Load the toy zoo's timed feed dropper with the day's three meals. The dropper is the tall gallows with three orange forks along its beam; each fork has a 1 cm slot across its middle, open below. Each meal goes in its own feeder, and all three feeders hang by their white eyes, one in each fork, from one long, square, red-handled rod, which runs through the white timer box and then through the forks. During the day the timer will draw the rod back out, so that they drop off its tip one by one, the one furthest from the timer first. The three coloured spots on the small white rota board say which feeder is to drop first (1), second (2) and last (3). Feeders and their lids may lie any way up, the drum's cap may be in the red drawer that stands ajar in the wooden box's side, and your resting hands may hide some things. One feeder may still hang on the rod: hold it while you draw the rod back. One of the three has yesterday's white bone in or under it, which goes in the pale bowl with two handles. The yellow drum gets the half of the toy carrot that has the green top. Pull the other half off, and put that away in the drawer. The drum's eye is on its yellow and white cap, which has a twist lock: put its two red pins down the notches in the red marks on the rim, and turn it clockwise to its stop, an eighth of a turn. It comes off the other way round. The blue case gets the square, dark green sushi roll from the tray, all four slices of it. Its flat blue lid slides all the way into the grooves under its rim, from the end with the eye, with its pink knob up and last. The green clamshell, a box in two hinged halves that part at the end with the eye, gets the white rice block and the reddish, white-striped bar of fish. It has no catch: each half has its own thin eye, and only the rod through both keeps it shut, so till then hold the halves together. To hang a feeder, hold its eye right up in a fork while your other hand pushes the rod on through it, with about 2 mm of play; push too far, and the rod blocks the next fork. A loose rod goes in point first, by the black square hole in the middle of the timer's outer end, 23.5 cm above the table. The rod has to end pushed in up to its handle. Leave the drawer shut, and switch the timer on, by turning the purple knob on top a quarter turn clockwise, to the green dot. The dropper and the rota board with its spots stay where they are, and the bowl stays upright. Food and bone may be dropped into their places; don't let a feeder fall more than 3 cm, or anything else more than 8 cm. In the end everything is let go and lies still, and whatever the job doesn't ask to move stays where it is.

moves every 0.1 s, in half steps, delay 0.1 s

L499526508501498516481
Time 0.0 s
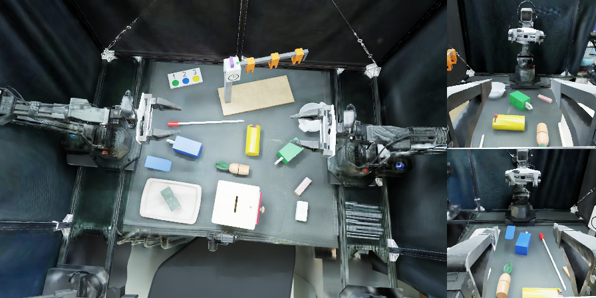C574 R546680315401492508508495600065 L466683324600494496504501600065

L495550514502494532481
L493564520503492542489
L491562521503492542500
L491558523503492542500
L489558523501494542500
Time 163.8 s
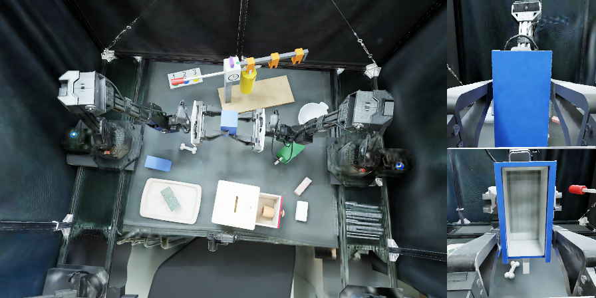C574 R503712329404473507508497600054 L503702329596473495505499600058

hold
hold
hold
hold
L480504501
L462508502
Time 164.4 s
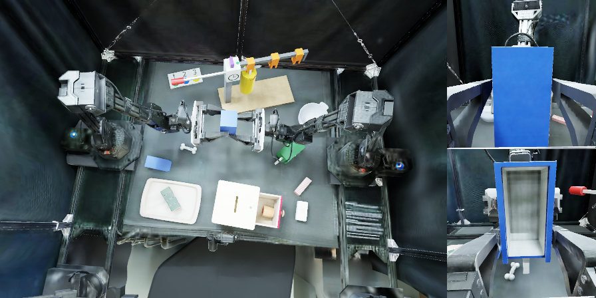C574 R502712329404472507508497600054 L503703329597474495505499600064

R516508499500502496490 L446514505
R532516498500502494490 L442518506
R524532496503502480490 L440512498502500502500
R508542497506504468490 L435508488506502504500
R498546498507504459490 L441502462515506511500
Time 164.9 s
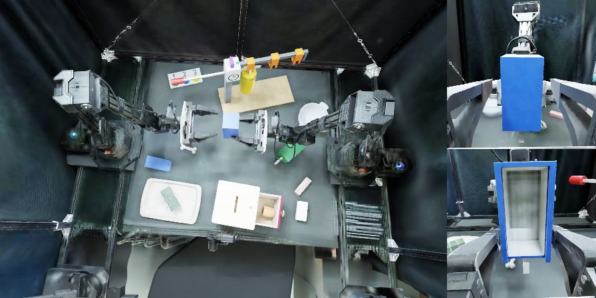C574 R505717329402480508509496600054 L493704329596474495505499600064

R496546498507504457490 L448500441523510519500
R498530494504502472490 L465504448517510517500
R496524494504502472490 L472518444517512523500
R494526494506502466490 L476534441520512531500
R494526496508502461490 L476544431522514537500
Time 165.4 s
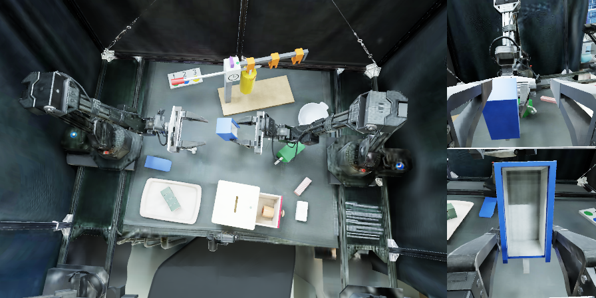C574 R504727329401508511510490599054 L485703320598486487511486598064

R494524496509502459490 L476554433523516541500
R496520498507500459490 L476560439521516543500
R496514496505500460490 L478562445521514543500
R498508498505500460490 L479556447519516539500
R498504496505498458490 L479554447517516539500
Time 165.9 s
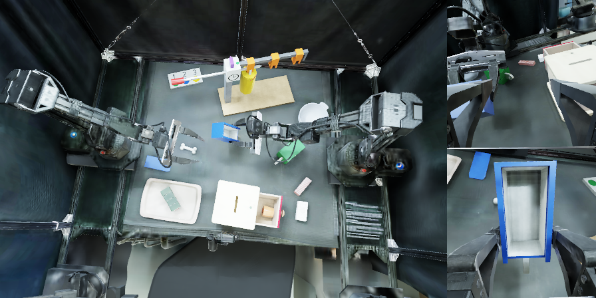C574 R504735330409540514507483598054 L480713307596518476528477593064

R496498496503496460490 L475554450517516539500
R498494494501496460490 L473552450519516539500
R498490494500494464490 L467550452519516539500
R495486492498494466490 L465550452517516539500
R496484494500492470490 L461548452515516539500
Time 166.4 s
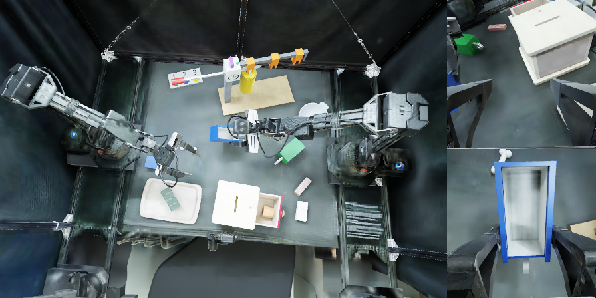C574 R505739330427567512499481598054 L474724297583548470545475586064

R496488494498492470490 L461546454515516539500
R498496494498490470490 L457544457519516539500
R498500496496490470490 L453544459521518539500
R498500500494490470490 L453540461524522537500
R498500504494492472490 L451536461520520537500
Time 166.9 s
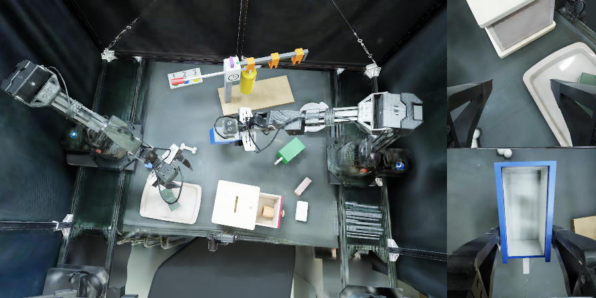C574 R505738329444583507488484598054 L465733288561573468562481576064

R501502508494492474490 L449534461520520537500
R501504510492490474490 L447530459518522537500
R503506510492490474490 L448528463520522537500
R503508512492492474490 L450524463518520535500
R503502508495494484490 L466516474514514523500
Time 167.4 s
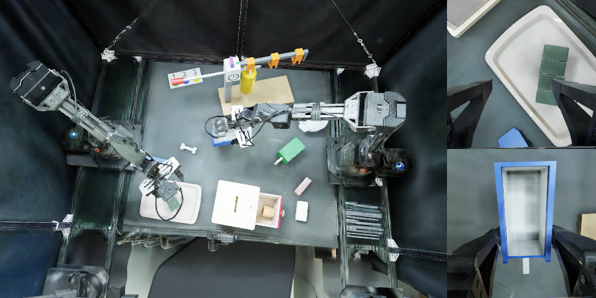C574 R506741330463593499479492597054 L455740280534590473576490564064

R503506508495494488490 L472514476511514517500
R501512508495494488490 L475514478509514517500
R501514508495494488490 L472514476509514517500
R499512508496498494490 L483516481507510512500
R498510504 L491518487504506506500
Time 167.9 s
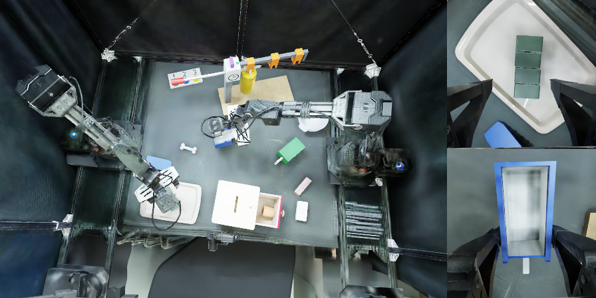C574 R507746331474596495474498597054 L449742275519596478583496556064

R498508504 L497518490
R498506504 L499518488
R500510502 L499518490502502502500
R502514502 L499520490
R504508502 L499514492
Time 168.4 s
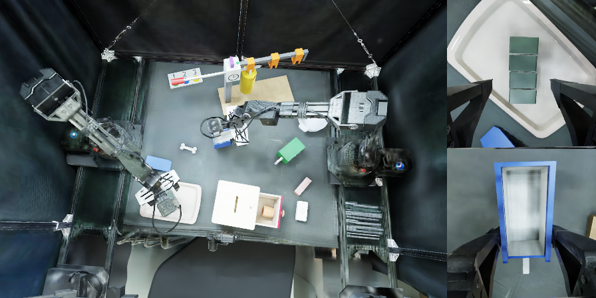C574 R506748332473596494474499597054 L448746274517596479584497555064

R504502502 L500508494
R504498502 L498506496
R504498502 L498504496
R504498502 L498504496
R504498502 L498504496
R504498504 L498504496
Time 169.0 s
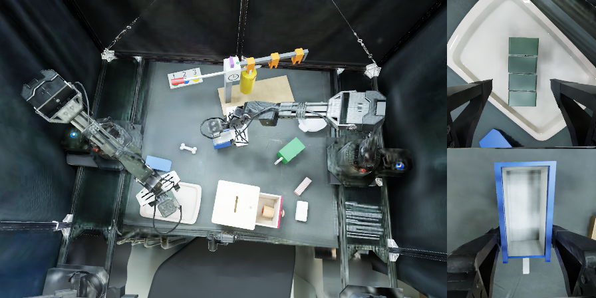C574 R506749332474596494474499597054 L449747274517596479584497555064

R504496504 L498504496
R504496502 L498504496
R504496502 L498502496
R502496500
R502496500
R502496500
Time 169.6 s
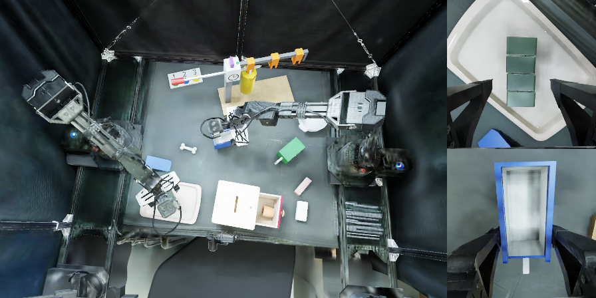C574 R506750332474596494474499597054 L448747273517596479584497554064

R502496500
R502506502 L502512496
R502514502 L504524494
R502520502 L506528494
R502520502 L502528496
R502516502 L500524498
R502510500 L498518500
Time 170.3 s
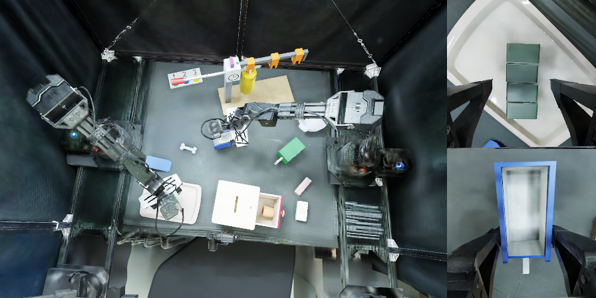C574 R506753332473596494474499597054 L450751272517596479584497555064

R504510502 L496516502
R504512502 L494518502
R504514500 L494520502
R502512500 L494522502
R502508502 L494516504
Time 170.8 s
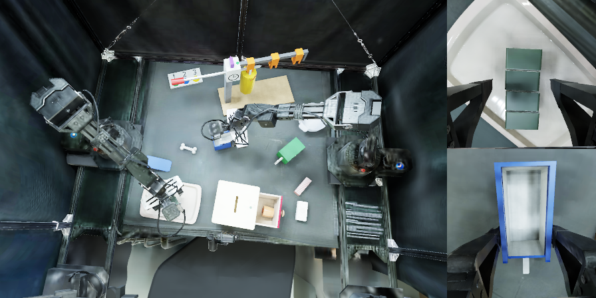C574 R506755332473596494474499597054 L451754270518596479583497555064

R502506500 L492512506
L492508506
L492506506
L490506507
L492504506
L490506507
L493506508
L493506508
L493506508
L493506508
L493506508
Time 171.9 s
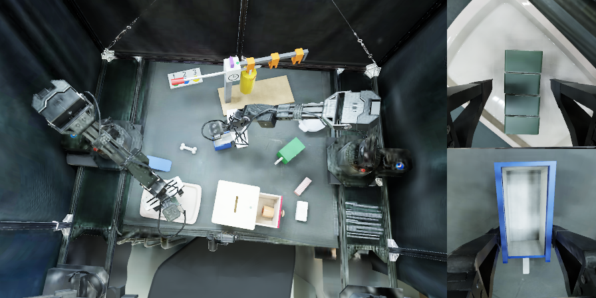C574 R507756332474596494474499597054 L451755270518596479583497555064

L494504506
L496502504
hold
hold
R500498500500500500514 L498500502500502502460
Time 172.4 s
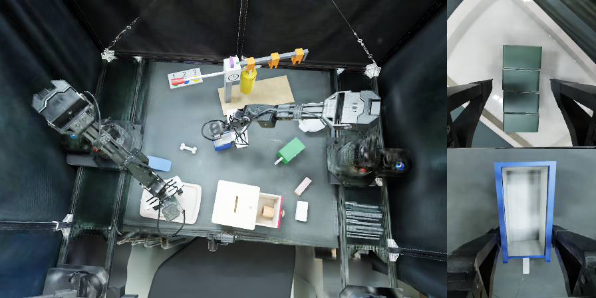C574 R507756332474596494474499597054 L450756271517596479584497555064

R500498502502500500512 L498500502500502502460
R500498500500500500510 L498500500500500500460
L502500502500498500465
L500500502500500500465
L500500502500500500465
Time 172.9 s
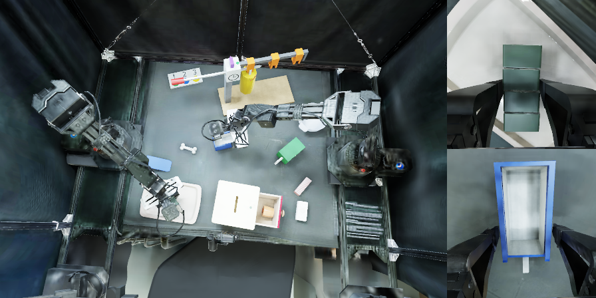C574 R507756332474596494474499597064 L449756271516596479584498553036

hold
R504480502
R508462503
R510446505
R510436505
R490436501502508506500
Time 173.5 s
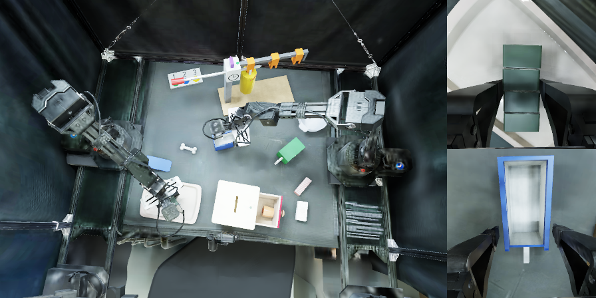C574 R509751332475597493474500597064 L449756271516596479584498553036

R466436498503518512500
R437450490503526516500
R418462477505528520500
R428476475503520516500
R428494471503518514500
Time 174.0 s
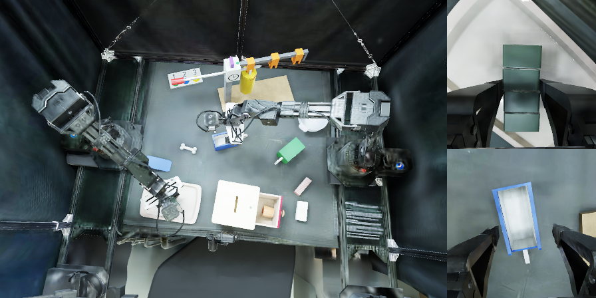C574 R500742332467594500491497600064 L449756271516596479585498553036

R422500473503522514500
R438500476503516512500
R436502472503514512500
R428506471503520514500
R420510469505524516500
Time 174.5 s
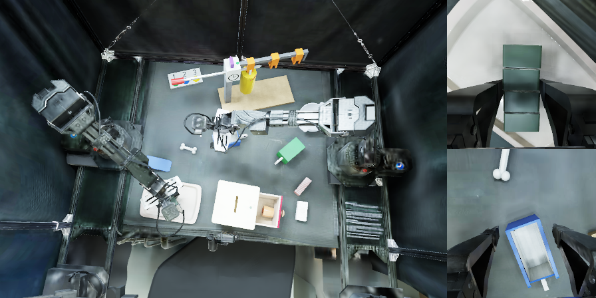C574 R487744328460592506508497600064 L449756271516596479584498553036

R422510467505522514500
R442504476505512512500
R451502481503512510500
R453498485501514512500
R453500485499514512500
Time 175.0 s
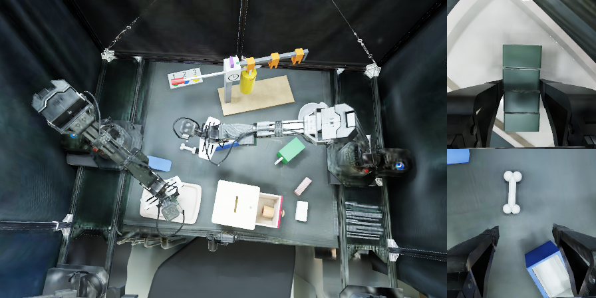C574 R475747324456589514524496597064 L449756271516596479584498554036

R459498481501508510500
R467500486501504508500
R475502488500500506500
R479502489
R479502491
